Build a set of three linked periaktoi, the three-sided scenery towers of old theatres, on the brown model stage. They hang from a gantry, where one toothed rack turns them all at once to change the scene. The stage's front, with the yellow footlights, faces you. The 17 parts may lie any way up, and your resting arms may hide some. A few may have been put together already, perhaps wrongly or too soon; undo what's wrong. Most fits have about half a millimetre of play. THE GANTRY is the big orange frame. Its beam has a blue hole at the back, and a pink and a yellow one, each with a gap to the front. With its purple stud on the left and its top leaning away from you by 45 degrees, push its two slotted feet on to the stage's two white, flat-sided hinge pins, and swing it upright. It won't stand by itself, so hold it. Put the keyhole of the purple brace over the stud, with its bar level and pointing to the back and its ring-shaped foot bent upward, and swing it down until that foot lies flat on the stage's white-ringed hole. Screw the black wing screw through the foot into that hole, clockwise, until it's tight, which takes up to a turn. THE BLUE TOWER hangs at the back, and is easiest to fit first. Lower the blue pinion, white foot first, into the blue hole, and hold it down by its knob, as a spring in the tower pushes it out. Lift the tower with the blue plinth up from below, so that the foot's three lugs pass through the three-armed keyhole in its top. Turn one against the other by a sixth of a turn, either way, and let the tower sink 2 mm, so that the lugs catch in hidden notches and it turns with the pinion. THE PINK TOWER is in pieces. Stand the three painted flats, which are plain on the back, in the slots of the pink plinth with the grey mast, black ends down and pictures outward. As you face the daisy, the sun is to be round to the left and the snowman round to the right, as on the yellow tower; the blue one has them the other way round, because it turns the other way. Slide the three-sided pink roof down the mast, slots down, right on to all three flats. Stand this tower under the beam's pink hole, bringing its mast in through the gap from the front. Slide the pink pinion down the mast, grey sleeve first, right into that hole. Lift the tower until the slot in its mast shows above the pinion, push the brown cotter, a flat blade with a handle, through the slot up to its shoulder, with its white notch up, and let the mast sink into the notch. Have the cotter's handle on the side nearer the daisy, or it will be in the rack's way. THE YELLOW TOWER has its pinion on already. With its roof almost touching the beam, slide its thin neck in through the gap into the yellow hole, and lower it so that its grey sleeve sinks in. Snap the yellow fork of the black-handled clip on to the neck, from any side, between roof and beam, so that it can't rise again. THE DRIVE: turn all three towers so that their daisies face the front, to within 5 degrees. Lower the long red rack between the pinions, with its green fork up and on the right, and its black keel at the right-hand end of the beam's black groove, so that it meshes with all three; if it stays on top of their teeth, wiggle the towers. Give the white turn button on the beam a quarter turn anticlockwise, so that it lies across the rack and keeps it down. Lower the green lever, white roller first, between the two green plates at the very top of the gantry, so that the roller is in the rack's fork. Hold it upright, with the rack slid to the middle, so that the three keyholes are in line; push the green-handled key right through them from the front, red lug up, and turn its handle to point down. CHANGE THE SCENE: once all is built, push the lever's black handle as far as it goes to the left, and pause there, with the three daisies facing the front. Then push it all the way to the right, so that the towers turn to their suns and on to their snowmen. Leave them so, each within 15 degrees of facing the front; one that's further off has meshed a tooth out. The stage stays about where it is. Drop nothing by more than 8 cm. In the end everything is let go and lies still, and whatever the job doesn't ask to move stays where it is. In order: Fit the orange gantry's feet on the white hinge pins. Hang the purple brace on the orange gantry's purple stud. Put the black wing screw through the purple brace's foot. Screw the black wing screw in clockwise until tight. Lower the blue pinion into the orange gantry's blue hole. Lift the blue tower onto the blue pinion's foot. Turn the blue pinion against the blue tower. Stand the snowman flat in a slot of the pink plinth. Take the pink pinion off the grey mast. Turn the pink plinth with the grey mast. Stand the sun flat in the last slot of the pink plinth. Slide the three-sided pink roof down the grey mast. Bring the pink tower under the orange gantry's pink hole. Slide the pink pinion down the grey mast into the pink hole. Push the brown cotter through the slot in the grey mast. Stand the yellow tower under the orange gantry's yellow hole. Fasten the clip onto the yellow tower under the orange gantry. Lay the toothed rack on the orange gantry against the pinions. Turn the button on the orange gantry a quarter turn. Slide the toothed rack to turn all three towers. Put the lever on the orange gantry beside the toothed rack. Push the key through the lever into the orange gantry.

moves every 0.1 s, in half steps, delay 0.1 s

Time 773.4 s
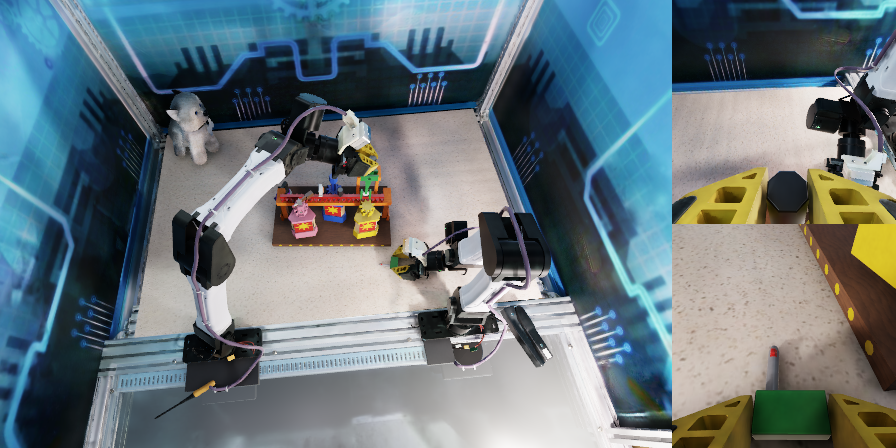C563 R533747341411543513514499599035 L518670373593536501501498400017

R501484490494500499490
R499468484488500499490
R501450492494500499490
R500438504502500502490
R497452508
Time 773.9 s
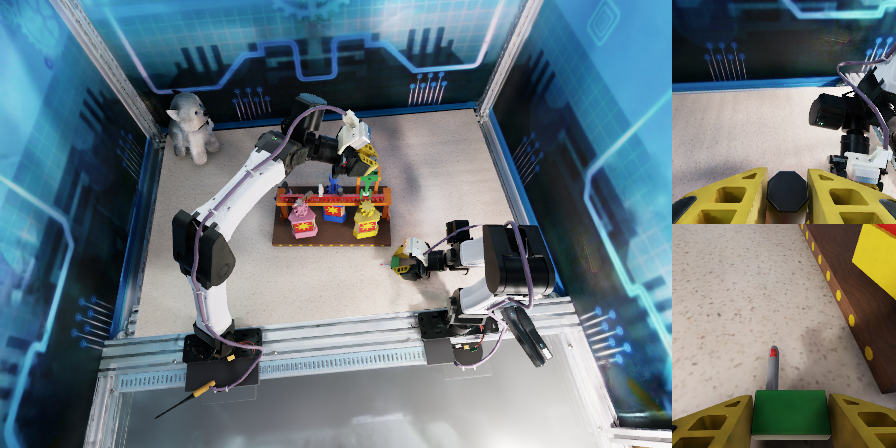C563 R533743340411544514515498599035 L518670373593536501501498400017

R497468506
R498480502
R498482504
R497480506
R497480508
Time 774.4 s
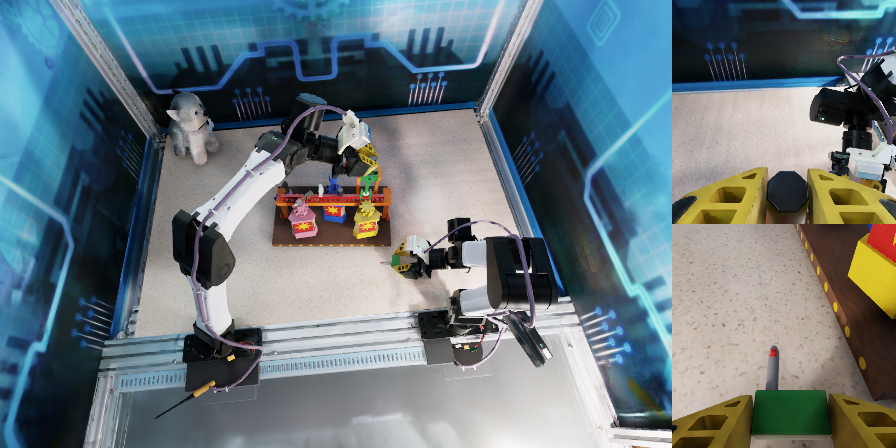C563 R533741340411544514515499599035 L518670373593536501501498400017

R497480508
R497484506
R498490502
R498494500
R498496500
